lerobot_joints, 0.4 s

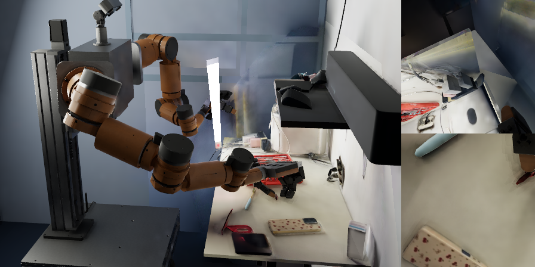R joints 157 -59 -153 -49 6 -6 47, 654 -196 14, 9 0 -100, -98 -15 -9, 30, tips -95 -79 144, -91 -107 147, -67 -124 144, -38 -91 41, -19 -109 34. L joints -92 -92 -63 93 102 -126 46, 427 506 133, 93 -2 -36, -10 95 -30, 151, tips -94 46 167, -183 207 116, -159 231 111, -37 91 43, -19 109 34. Camera 519 -1836 857, -10 93 -34, 99 11 0
{"right_j1.pos": 156.6, "right_j2.pos": -59.0, "right_j3.pos": -152.9, "right_j4.pos": -49.3, "right_j5.pos": 5.8, "right_j6.pos": -6.2, "right_j7.pos": 47.0, "right_grip.pos": 20, "right_thumb_x.pos": -94.7, "right_thumb_y.pos": -78.7, "right_thumb_z.pos": 144.0, "right_index_x.pos": -90.5, "right_index_y.pos": -107.0, "right_index_z.pos": 146.7, "right_middle_x.pos": -67.1, "right_middle_y.pos": -124.4, "right_middle_z.pos": 144.1, "right_ring_x.pos": -38.0, "right_ring_y.pos": -90.7, "right_ring_z.pos": 41.2, "right_little_x.pos": -19.1, "right_little_y.pos": -109.0, "right_little_z.pos": 34.1, "left_j1.pos": -91.8, "left_j2.pos": -92.0, "left_j3.pos": -63.3, "left_j4.pos": 92.8, "left_j5.pos": 101.7, "left_j6.pos": -125.8, "left_j7.pos": 46.0, "left_grip.pos": 100, "left_thumb_x.pos": -94.1, "left_thumb_y.pos": 46.0, "left_thumb_z.pos": 167.0, "left_index_x.pos": -182.8, "left_index_y.pos": 207.4, "left_index_z.pos": 115.5, "left_middle_x.pos": -159.2, "left_middle_y.pos": 231.3, "left_middle_z.pos": 111.3, "left_ring_x.pos": -36.9, "left_ring_y.pos": 90.6, "left_ring_z.pos": 42.6, "left_little_x.pos": -18.7, "left_little_y.pos": 109.3, "left_little_z.pos": 34.3}

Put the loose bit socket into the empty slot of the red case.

{"right_j1.pos": 160.0, "right_j2.pos": -55.5, "right_j3.pos": -156.8, "right_j4.pos": -56.5, "right_j5.pos": 8.5, "right_j6.pos": -1.0, "right_j7.pos": 48.9, "right_grip.pos": 19, "right_thumb_x.pos": -94.7, "right_thumb_y.pos": -79.2, "right_thumb_z.pos": 143.5, "right_index_x.pos": -90.5, "right_index_y.pos": -107.0, "right_index_z.pos": 146.7, "right_middle_x.pos": -67.2, "right_middle_y.pos": -124.5, "right_middle_z.pos": 144.2, "right_ring_x.pos": -38.0, "right_ring_y.pos": -90.7, "right_ring_z.pos": 41.3, "right_little_x.pos": -19.1, "right_little_y.pos": -109.0, "right_little_z.pos": 34.3, "left_j1.pos": -91.8, "left_j2.pos": -92.0, "left_j3.pos": -63.3, "left_j4.pos": 92.8, "left_j5.pos": 101.7, "left_j6.pos": -125.8, "left_j7.pos": 46.0, "left_grip.pos": 100, "left_thumb_x.pos": -94.1, "left_thumb_y.pos": 46.2, "left_thumb_z.pos": 166.9, "left_index_x.pos": -182.9, "left_index_y.pos": 207.4, "left_index_z.pos": 115.5, "left_middle_x.pos": -159.2, "left_middle_y.pos": 231.4, "left_middle_z.pos": 111.3, "left_ring_x.pos": -37.4, "left_ring_y.pos": 90.9, "left_ring_z.pos": 41.8, "left_little_x.pos": -18.8, "left_little_y.pos": 109.4, "left_little_z.pos": 34.2}
